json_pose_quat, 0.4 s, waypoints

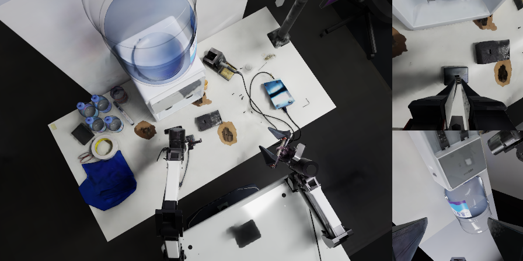R 224 -236 258, 89 39 26, -46 81 36, 88. L 390 24 61, 21 -31 -93, -30 -92 24, 11. Camera 221 68 1411, 14 -8 -99, -51 -86 0
{"right": {"position": [0.224, -0.236, 0.258], "rotation": [0.732, -0.011, 0.610, 0.305], "gripper": 0.088}, "left": {"position": [0.390, 0.024, 0.061], "rotation": [0.139, 0.973, -0.136, 0.127], "gripper": 0.011}}

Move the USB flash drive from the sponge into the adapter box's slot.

{"left": {"position": [0.389, 0.024, 0.057], "rotation": [0.141, 0.972, -0.140, 0.124], "gripper": 0.000}}
